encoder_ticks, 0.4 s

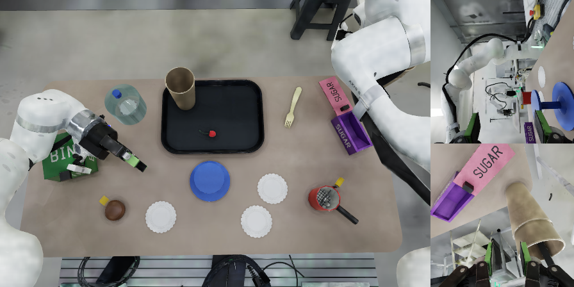R joints 5 27 -1 -75 -27 98 -57, 689 -468 222, -1 -45 -89, 93 -34 16, 40. L joints -17 31 24 -106 -66 56 -121, 436 191 163, -59 -81 0, 0 0 -100, 75. Camera 314 -17 875, 25 1 -97, -1 -100 -1
2110,2351,2040,1195,1735,3161,1401,40,1850,2403,2320,837,1293,2688,666,75

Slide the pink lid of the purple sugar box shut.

2087,2328,2041,1111,1883,3218,1622,40,1850,2403,2320,837,1293,2688,666,75
